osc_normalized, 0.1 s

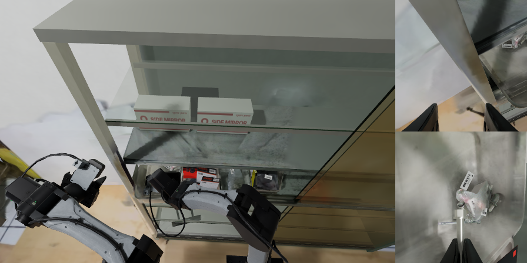R 295 114 99, 72 22 -66, 68 -4 73, 6. L 183 313 296, 83 -13 -54, -35 -89 -31, 37. Camera -123 -14 877, 66 2 -75, 5 -100 1

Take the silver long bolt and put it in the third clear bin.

[-0.044, -0.012, 0.048, 0.006, 0.009, 0.038, 1.00, 0.001, -0.074, 0.006, 0.057, -0.036, -0.071, 0.27]
